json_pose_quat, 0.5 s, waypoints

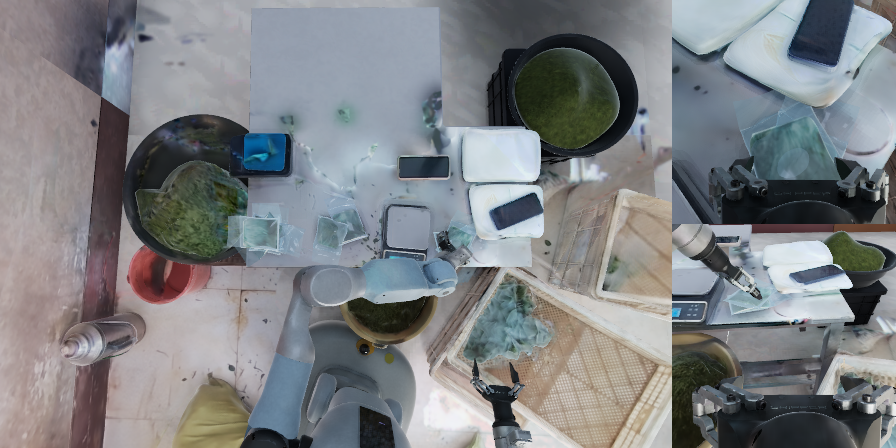R 297 -336 133, 78 20 -59, 26 -97 1, 104. L 615 -150 34, 50 -29 -82, -50 -87 0, 89. Camera 420 199 1253, 9 5 -99, 35 -94 -1
{"right": {"position": [0.297, -0.336, 0.133], "rotation": [0.055, -0.885, -0.117, -0.447], "gripper": 0.104}, "left": {"position": [0.615, -0.150, 0.034], "rotation": [0.078, 0.922, -0.245, 0.290], "gripper": 0.089}}

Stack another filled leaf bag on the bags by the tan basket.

{"left": {"position": [0.613, -0.147, 0.076], "rotation": [0.077, 0.923, -0.245, 0.288], "gripper": 0.101}}
